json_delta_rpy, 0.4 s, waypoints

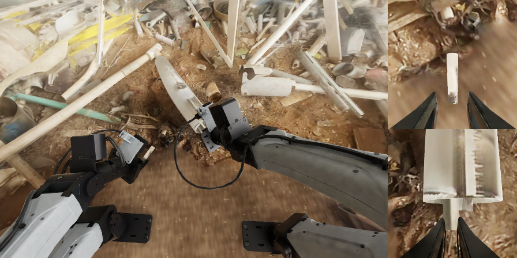R 296 -24 48, 47 36 -80, 61 -79 0, 16. L 198 197 25, 50 -28 -82, -49 -87 0, 37. Camera 54 2 544, 45 4 -89, 5 -100 -1

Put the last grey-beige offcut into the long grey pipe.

{"right": {"position": {"x": 11.9, "y": 8.3, "z": 4.6}, "rotation": {"roll": 1.7, "pitch": -2.2, "yaw": 0.0}, "grip": 0.01}, "left": {"position": {"x": 0.3, "y": -0.6, "z": -7.3}, "rotation": {"roll": 0.0, "pitch": 0.0, "yaw": 0.2}}}
